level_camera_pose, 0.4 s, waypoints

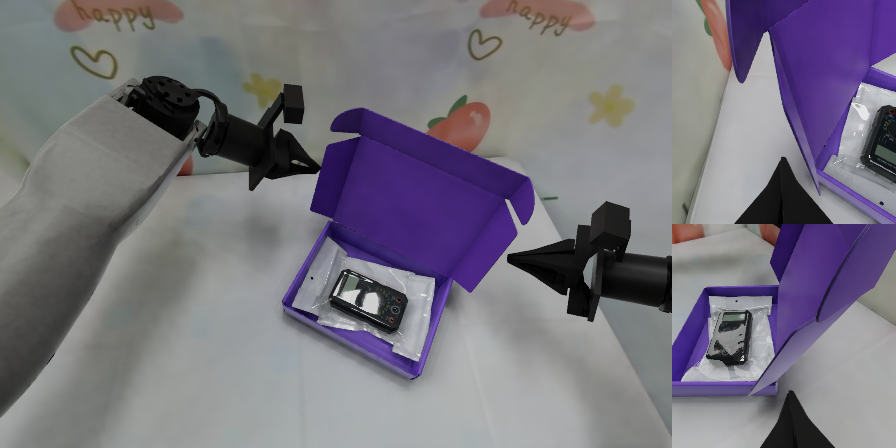R 269 399 193, -78 48 40, 45 0 89, 0. L -19 390 339, 82 56 11, 13 1 -99, 0. Camera 540, 4 85 52, 100 -5 0
R567600298422548540545500589000 L495597335582556511513501401000

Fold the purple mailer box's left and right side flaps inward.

R556599301421547540545500589000 L504597327582556511513500401000
